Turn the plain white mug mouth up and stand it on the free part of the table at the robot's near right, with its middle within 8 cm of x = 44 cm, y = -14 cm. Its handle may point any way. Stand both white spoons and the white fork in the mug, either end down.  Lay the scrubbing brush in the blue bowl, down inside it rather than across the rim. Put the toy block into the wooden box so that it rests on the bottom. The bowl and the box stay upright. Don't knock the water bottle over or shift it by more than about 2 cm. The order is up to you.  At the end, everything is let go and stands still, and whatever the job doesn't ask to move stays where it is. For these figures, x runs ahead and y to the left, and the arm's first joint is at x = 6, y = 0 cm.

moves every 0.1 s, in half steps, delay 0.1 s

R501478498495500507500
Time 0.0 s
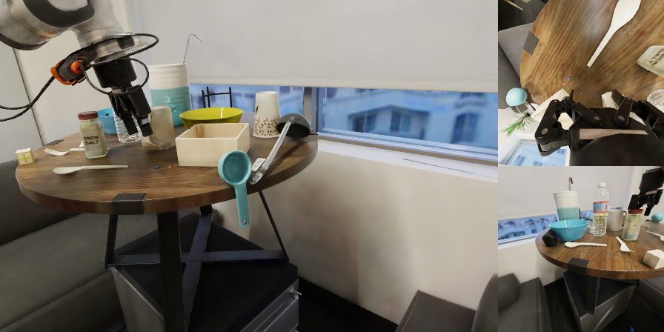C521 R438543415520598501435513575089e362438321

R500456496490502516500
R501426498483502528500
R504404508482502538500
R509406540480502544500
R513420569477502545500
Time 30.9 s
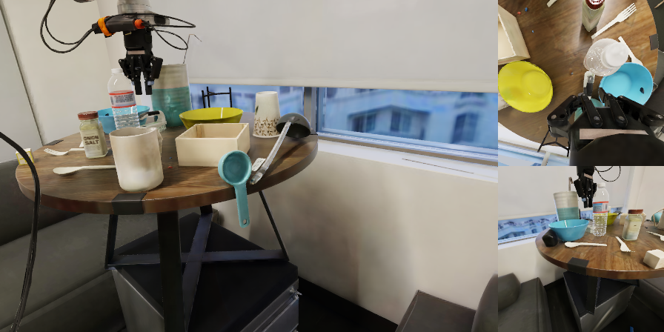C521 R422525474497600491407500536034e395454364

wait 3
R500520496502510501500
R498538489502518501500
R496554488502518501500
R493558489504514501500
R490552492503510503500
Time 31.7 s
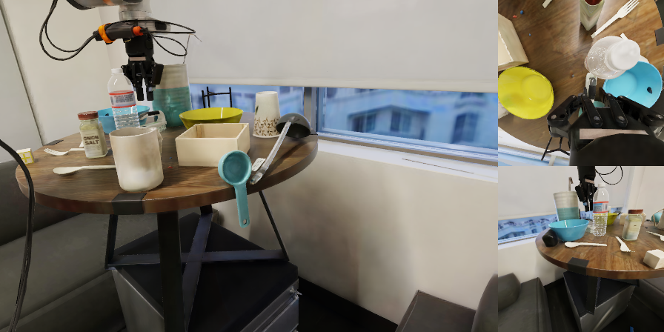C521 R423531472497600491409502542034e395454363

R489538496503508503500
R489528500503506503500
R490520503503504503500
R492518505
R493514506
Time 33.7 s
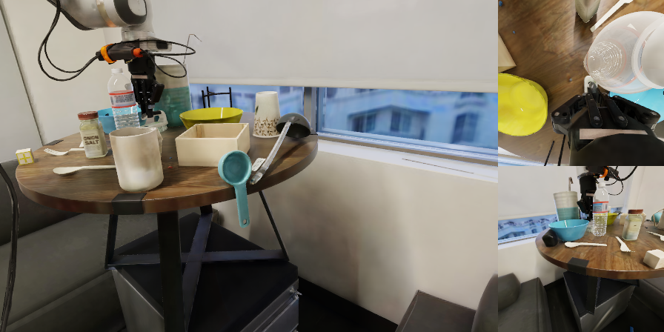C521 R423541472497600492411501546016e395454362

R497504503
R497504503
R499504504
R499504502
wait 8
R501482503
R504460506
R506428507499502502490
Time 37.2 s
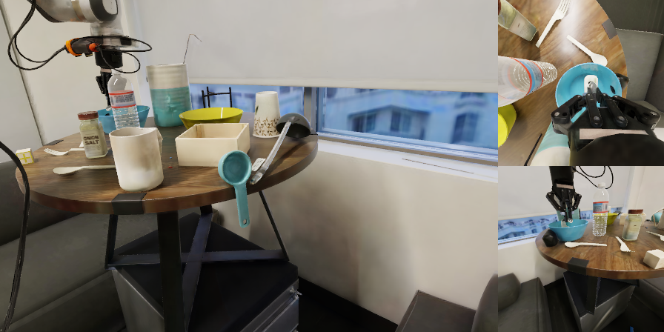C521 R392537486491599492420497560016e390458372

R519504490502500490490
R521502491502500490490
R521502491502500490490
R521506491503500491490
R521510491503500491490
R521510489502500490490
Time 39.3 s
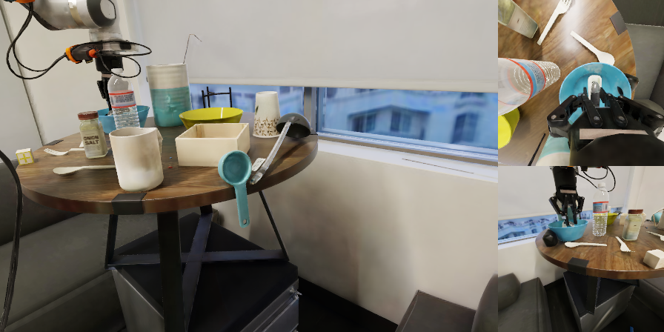C521 R394540485495600493420501561035e389456370

R499502504
R499502504
R499502504
R500502504
R500502504
R500502504
R500502504
R500502504
R500500504
R500498504
R500498504
R500498504
hold
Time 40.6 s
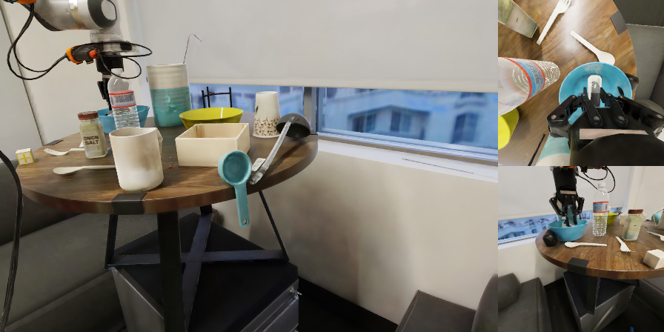C521 R394541485495600493421500561035e389457370

hold
hold
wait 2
R499470497
R499442497
R496410488500492500500
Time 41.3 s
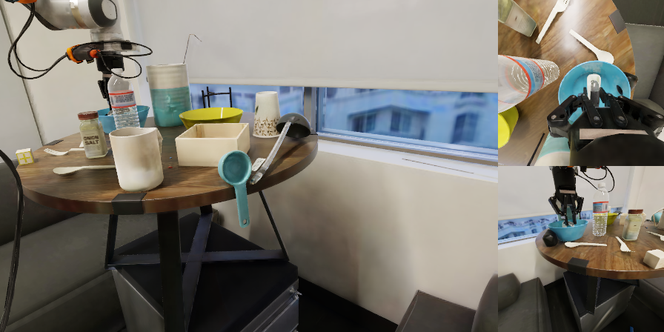C521 R394540486495600494421500561035e389457371

R490388475501484498500
R485414454504470495500
R479444437507460494500
R473484422509452493500
R472512413511450493500
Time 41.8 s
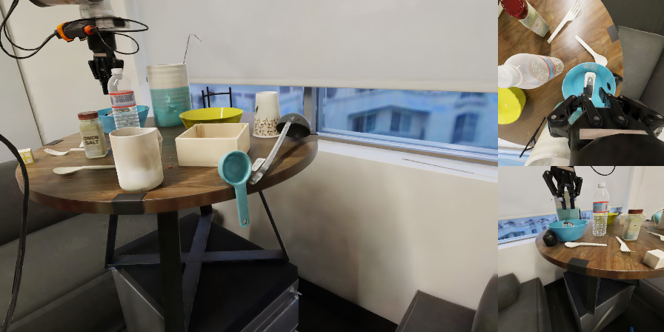C521 R392525484498600497413499550035e386453366

R476528410513450494500
R480534405513450494500
R482532404515450493500
R482530404517450494500
R482528404517450494500
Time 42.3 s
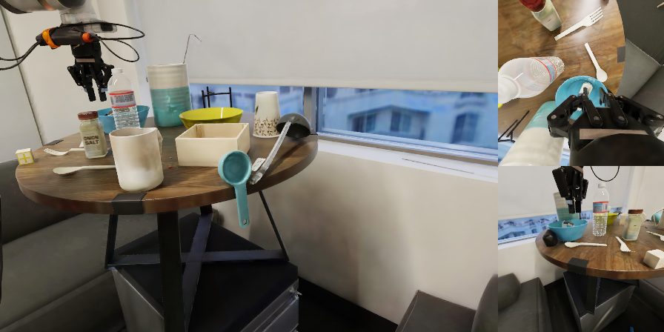C521 R386529475499600505402498519035e378445353

R486526405517452494500
R494518423515466495500
R500516430515470495500
R502512437514472497500
R502512443513474499500
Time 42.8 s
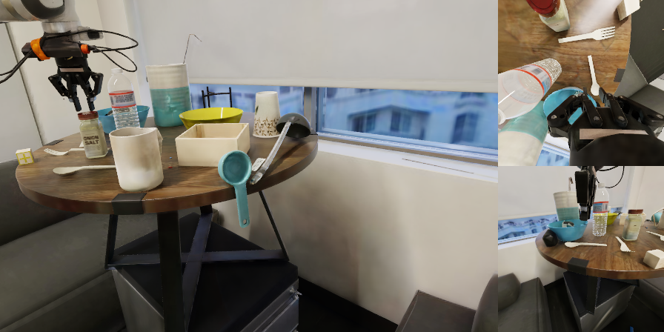C521 R382533465498599512400498492035e368440341

R503508452511480498500
R501506458511482498500
R497504463511484500500
R496504464511484500500
R496502464511486500500
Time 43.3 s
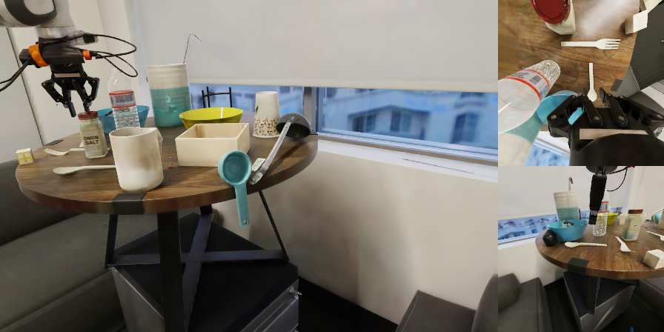C521 R381536459496599515402499479035e363439336

R497502467511486500500
R497502467510486502500
R499500474508490501500
R501498479508494501500
R502496484506498500500
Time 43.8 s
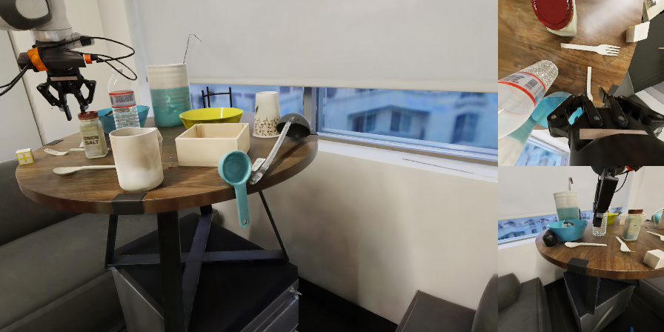C521 R380537456494598517404499472035e360439333

R501494485506500500500
R503494486506500500500
R503494486506500500500
R503496486
R502496490
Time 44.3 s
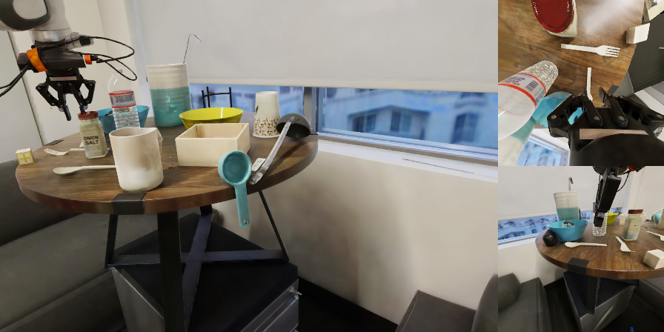C521 R380537455494598518404499471035e359439331

R500498494
hold
hold
R499502504
R500502504
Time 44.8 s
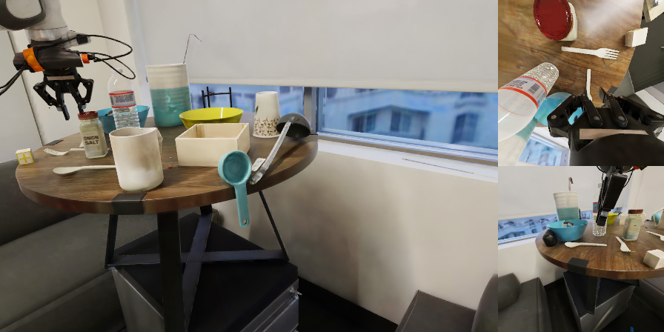C521 R380536454494598520404500471035e357439329

R500502504
R499502504
R499502504
R499502504
R499502504
R499502504
R499502504
R499502504
R500500504
R500498504
R499496504
R499496504
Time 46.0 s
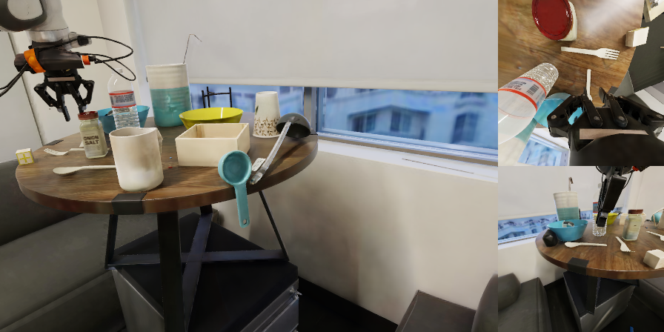C521 R380537454494598520404500471035e358439329

hold
hold
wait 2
R501526496
R503552492
R505576493
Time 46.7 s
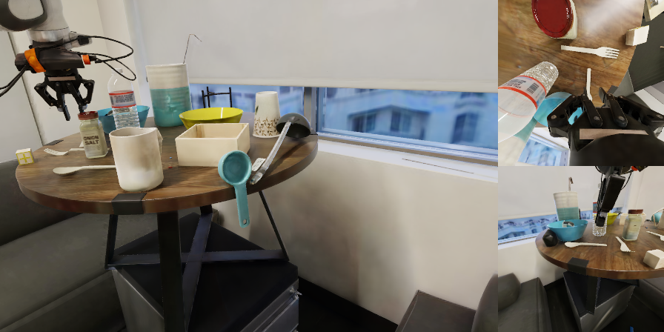C521 R380537454494598520404500471035e358439329

R503590491
R503580492
R504564495
R505546498
R508536501
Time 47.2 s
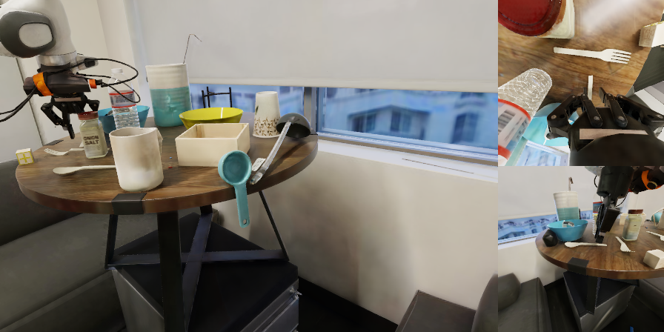C521 R380550454492598520404497471035e363439335

R507524498
R508516496
R507510494
R507506494500500494500
R507504492500500494500
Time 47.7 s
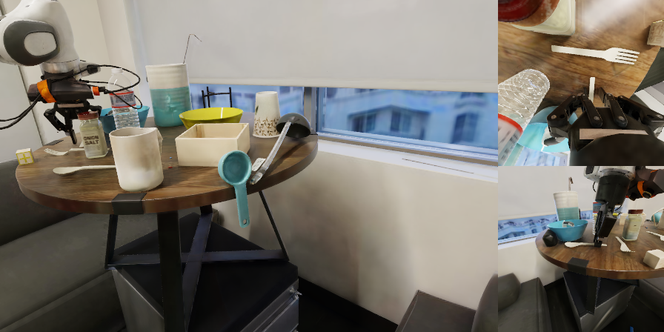C521 R380553455491598520404497471035e365439337

R507504492500500494500
R507504492500502496465
R505502493500502496465
R504500495501504498469
R502500494501504498478
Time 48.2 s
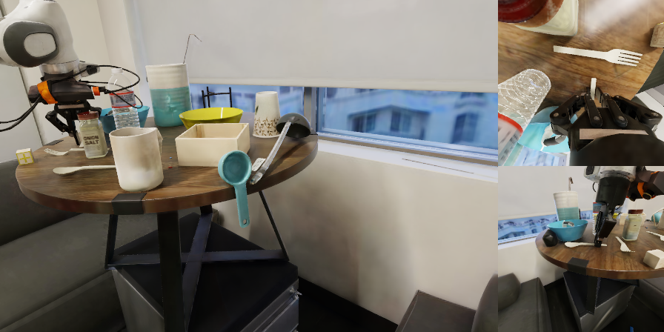C521 R380554455493598520405499470017e365439337

R502500494500502500488
R500500494500502500490
R500500494498502499490
R502500494498500499490
R501500496
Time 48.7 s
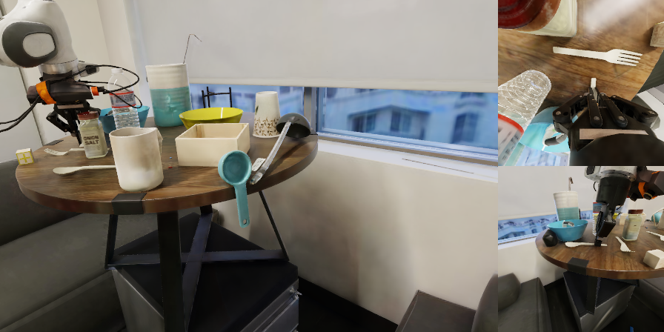C521 R380554455494598520404500471010e364439337

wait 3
R492476497
R484454498
R474430497
R467412496497502501490
R463402478492508499490
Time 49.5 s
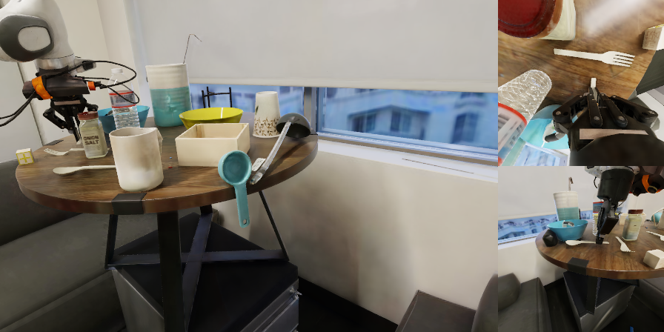C521 R380550453495598519404501471010e361439334

R461400460487512500490
R464400429477518498490
R468400403470522495490
R473400388465524496490
R477400383463524495490
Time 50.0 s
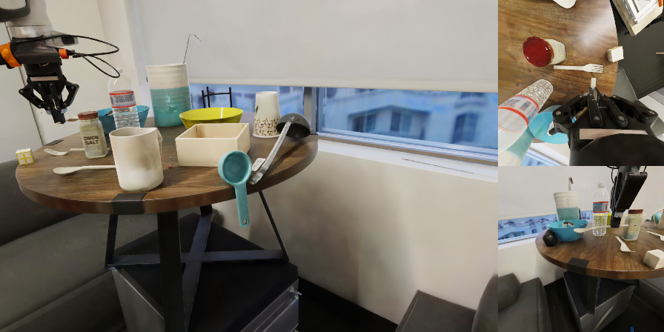C521 R375535441499600505402500480010e352439324

R480400382463526497490
R481400384462526499490
R486410399466524500490
R489420413470520502490
R492432424473518503490
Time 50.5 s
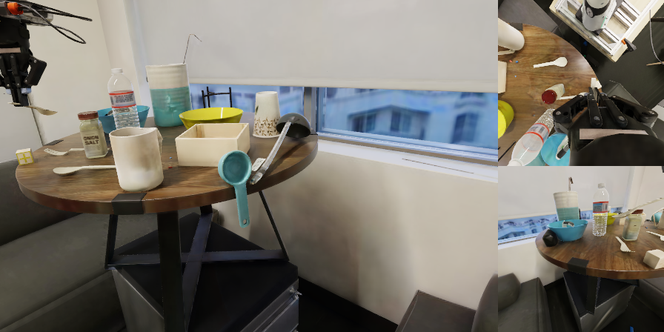C521 R373520417503598479400502497010e345441315

R505444427473518505490
R521452427472518507490
R529458432474518507490
R542466439475518510490
R553472443475516510490
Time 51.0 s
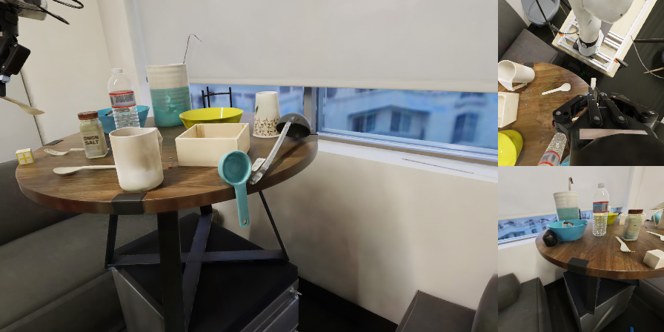C521 R375513401500593462400503508010e344442313

R561476446475516510490
R567476457472516511490
R574476468473516516490
R579474478473516516490
R586470487472516517490
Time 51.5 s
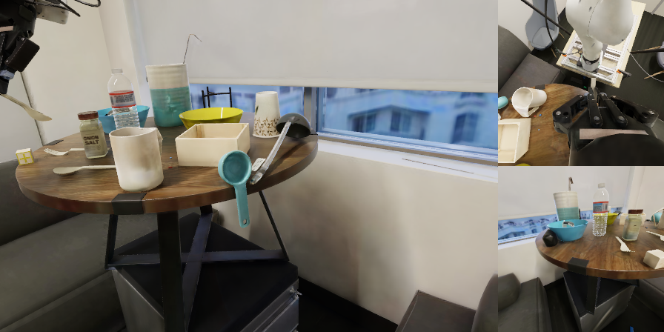C521 R389510387492584446402505521010e348441317

R588468494472516517490
R590468499473516520490
R564474511481510516490
R566474512483510517490
R572472507481512516490
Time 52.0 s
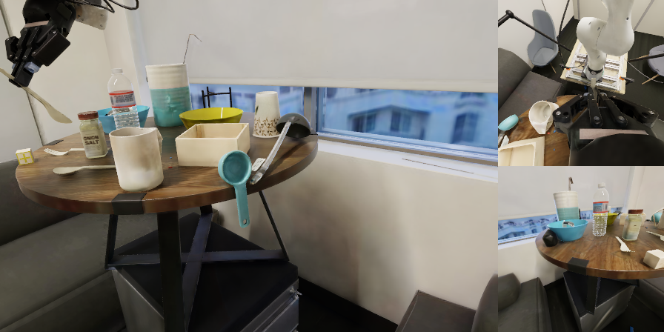C521 R404507381481574435405504531010e359438327

R583468501477514517490
R566476507484512515490
R571478509483512517490
R576478507480514518490
R588474503478516520490
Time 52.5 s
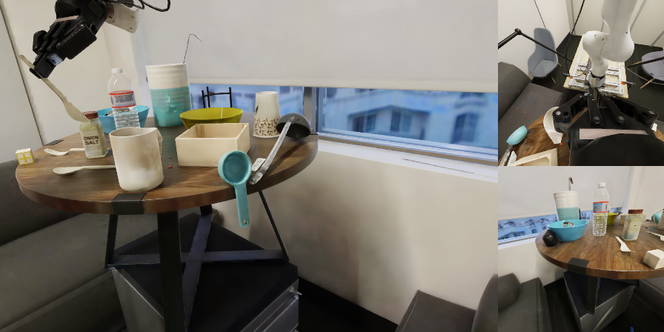C521 R415503377473565429408503538010e370439334

R569482510486512516490
R575484511485512518490
R576480509482512519490
R581478506482514519490
R571482509485512518490
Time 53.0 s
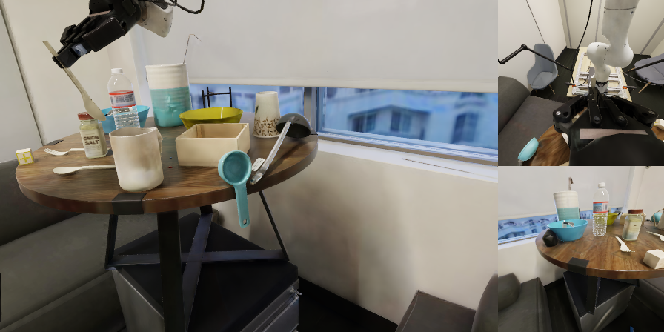C521 R428499373463553424411504546010e384442342

R566488512489510517490
R557490513491508518490
R551490512492506516490
R545490512494506515490
R539494515497504514490
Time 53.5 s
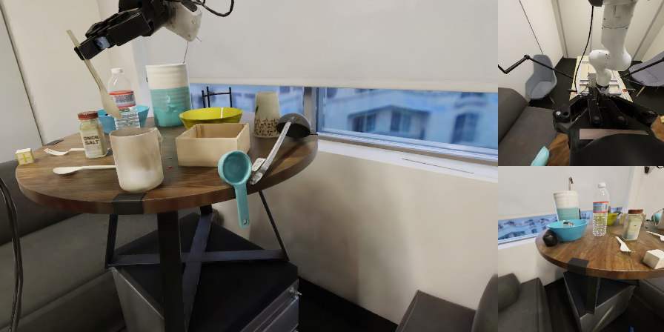C521 R437497372455544422415504552010e395446347

R536494513497502514490
R531496514499502515490
R529496513500502513490
R530498511500502513490
R526500512500502513490
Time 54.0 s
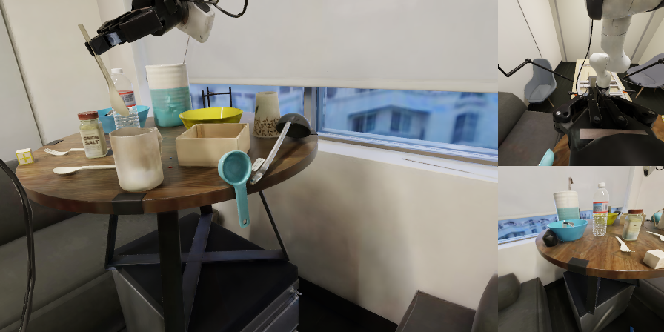C521 R442495371452540422416504554010e400450350

R521502512500502511490
R516502514502500511490
R512502515503500510490
R510502514503498510490
R508502514503498510490
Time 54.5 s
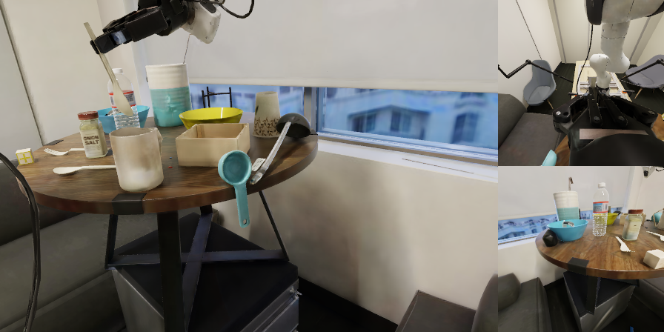C521 R444495371450538422417504556010e402451351

R508504512502498507490
R507504511
R504502508
R500500504
hold
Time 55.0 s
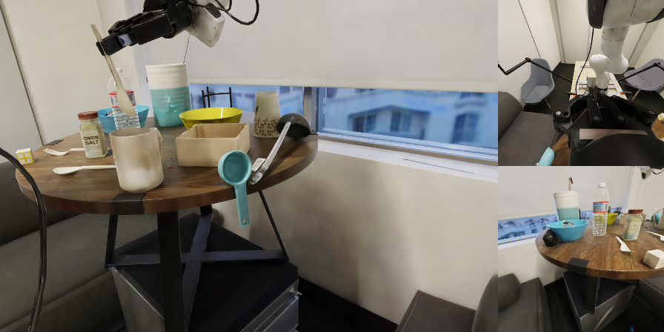C521 R445495373449537423417500555010e404453353

R499496497
R499498497
R498498495
R497500497
R497500497
R497500497
R497516497
R497532497
R497552497
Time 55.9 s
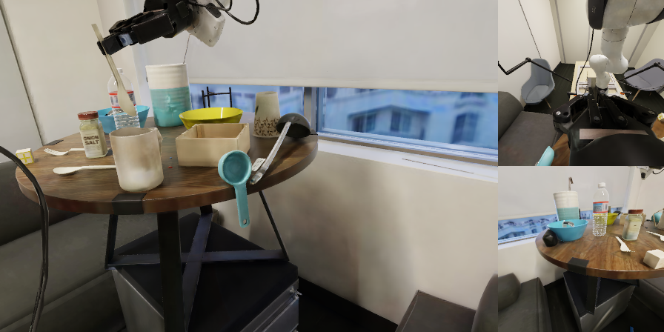C521 R445495373449537422416500555010e404453353

R499570497
R498586499
R495596502
R492578504
R492576505501506498490
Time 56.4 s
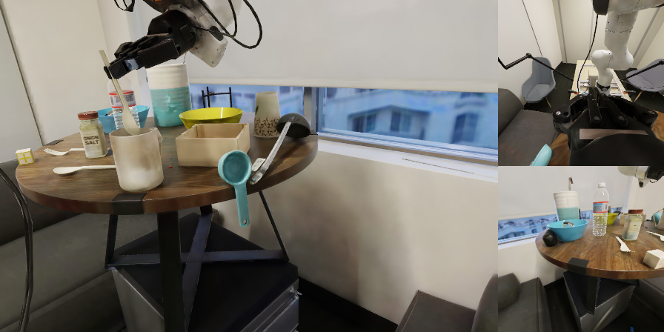C521 R446504372450536421415499553010e405454353

R491570507503506497490
R490568509503508497490
R488554508503508497490
R488550508502508494490
R490546509502506494490
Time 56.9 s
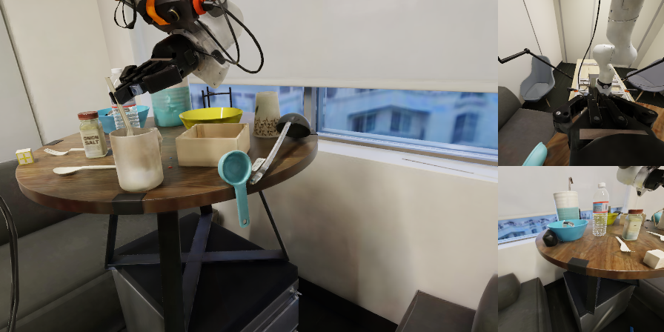C521 R447514372450535421415499553010e406455354

R490546509502506494490
R490540509503508497490
R490538509503508497490
R490538509504508495490
R490540509502508494490
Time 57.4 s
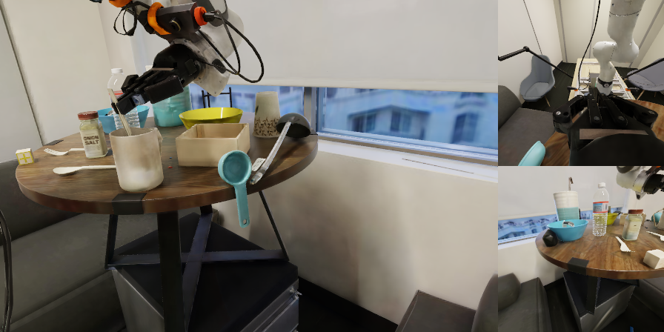C521 R447518372451535421415499552010e407455354

R488540508502508494490
R488536510501508496490
R488530510503508497490
R490526511503508497514
R490524509504508495514
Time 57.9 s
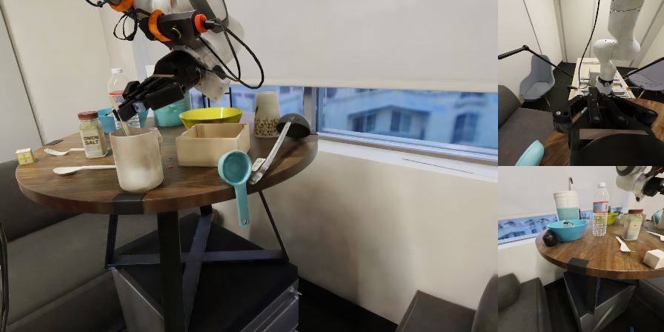C521 R447521372451535420415499552010e407455354

R490522509504508495514
R490522509504508495505
R491516507501506496500
R495510502
R497506501
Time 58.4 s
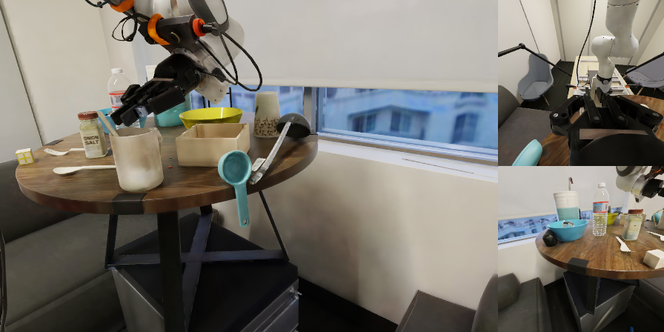C521 R446523373449537422416500555024e407455354

hold
hold
hold
hold
hold
hold
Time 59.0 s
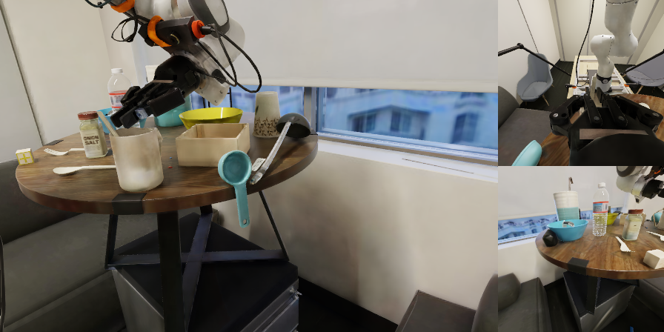C521 R445524373449537423417500555024e407456354

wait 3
R514480520
R525462543503500499500
R499462559511504493532
R470470570517508489532
R450478567519510488529
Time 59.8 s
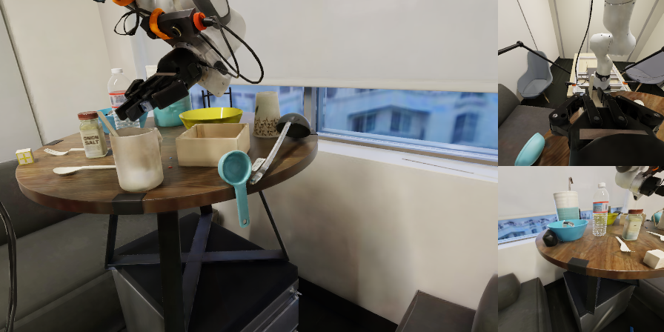C521 R446521378449542425417500556031e407456354

R432490556521510482520
R423498546525510479511
R412504536525510477500
R405508527526510476500
R400510523526510476500
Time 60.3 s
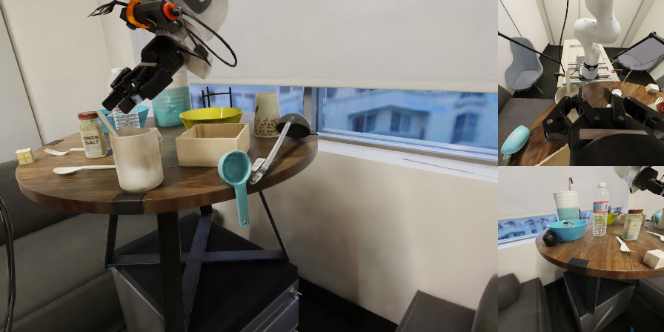C521 R435521390448557436422499563056e400450351

R401512519524510475500
R400514516525510473500
R401516519525510473500
R402516517525510473500
R404516518526510471500
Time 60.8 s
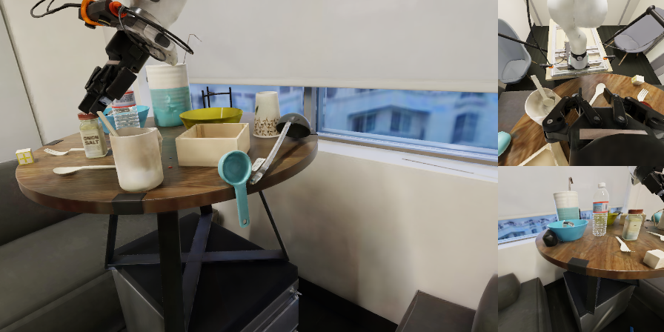C521 R418524398453573451427499568056e384442342

R404516518527510472500
R406514519527510472500
R408514519526510471500
R408514519526510471500
R410516520526510471500
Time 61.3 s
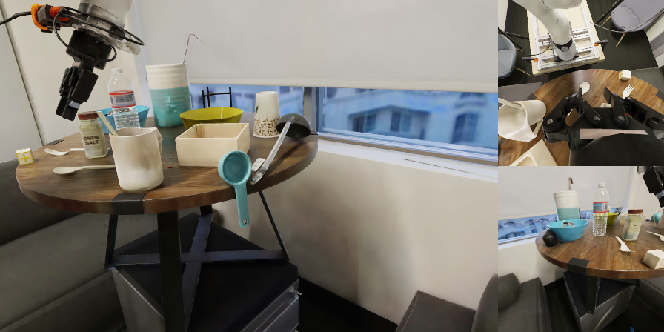C521 R403527405461585464432500573056e368438332

R411516521526510469500
R411514521526510469500
R413514521524510468500
R413512523524508468500
R417512523524508470500
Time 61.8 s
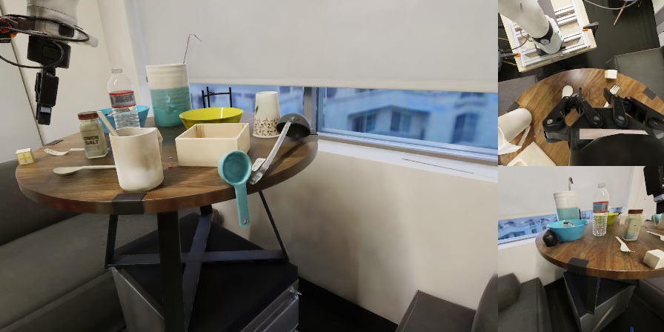C521 R384531412476595481439501579056e350440319

R424510521521508472500
R442506513518504479500
R453504512515504482500
R462502511514502486500
R464500512511502487500
